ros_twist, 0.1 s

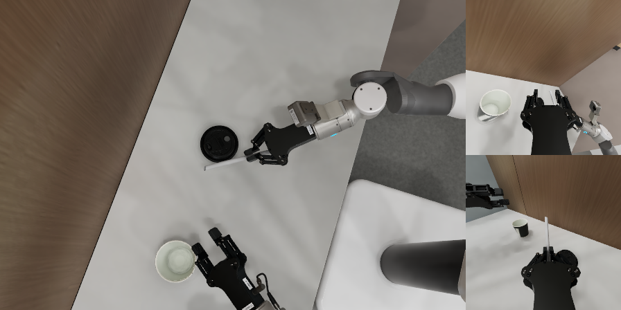R 544 -60 132, 75 62 -24, 63 -78 -2, 7. L 566 133 228, 80 -59 -6, -41 -63 66, 47. Camera 517 133 1058, 6 -19 -98, -95 -30 0

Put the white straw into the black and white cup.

right_twist: {linear: {x: 0.024, y: 0.111, z: 0.042}, angular: {x: 0.19, y: -0.20, z: 0.07}}
right_gripper: {position: 0.003}
left_twist: {linear: {x: 0.000, y: 0.000, z: 0.000}, angular: {x: 0.00, y: 0.00, z: 0.00}}
left_gripper: {position: 0.047}
